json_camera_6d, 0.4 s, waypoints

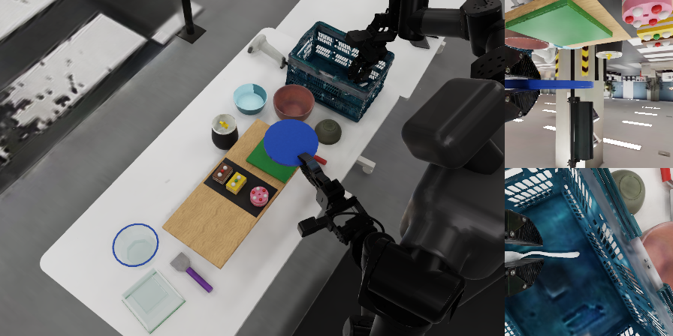R 351 -306 1625, -28 60 75, -43 -77 46, 15. L 144 -25 1330, -51 -74 44, 0 -51 -86, 11. Camera 1332, 0 -51 -86
{"right": {"position": [0.351, -0.306, 1.625], "rotation": [-0.858, 0.196, -0.475, -0.433, -0.774, 0.463], "gripper": 0.015}, "left": {"position": [0.144, -0.025, 1.330], "rotation": [-0.863, 0.435, -0.257, 0.001, -0.507, -0.862], "gripper": 0.011}}

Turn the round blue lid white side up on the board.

{"right": {"position": [0.349, -0.316, 1.604], "rotation": [-0.859, 0.143, -0.491, -0.391, -0.802, 0.451], "gripper": 0.016}, "left": {"position": [0.143, -0.025, 1.330], "rotation": [-0.847, 0.331, -0.416, 0.165, -0.581, -0.797], "gripper": 0.000}}
